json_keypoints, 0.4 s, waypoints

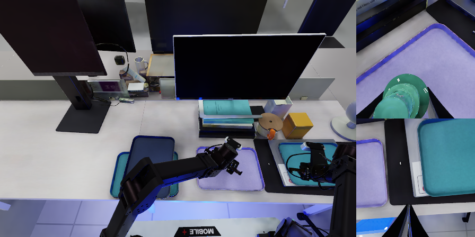R 208 -408 147, 42 2 -91, -15 -98 -9, 0. L 312 -160 70, 50 -48 -73, -69 -72 0, 46. Camera -46 55 826, 62 0 -78, -3 -100 -2
{"right": {"points": [157.4, -409.5, 256.1, 209.9, -397.8, 148.4, 206.8, -417.5, 146.6]}, "left": {"points": [252.7, -102.4, 157.5, 289.5, -183.5, 70.6, 335.2, -135.5, 70.4]}}

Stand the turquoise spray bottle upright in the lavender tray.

{"right": {"points": [157.3, -409.4, 256.1, 209.7, -397.6, 148.4, 206.7, -417.4, 146.6]}, "left": {"points": [251.4, -104.8, 138.4, 305.0, -169.2, 51.9, 318.8, -154.8, 52.0]}}
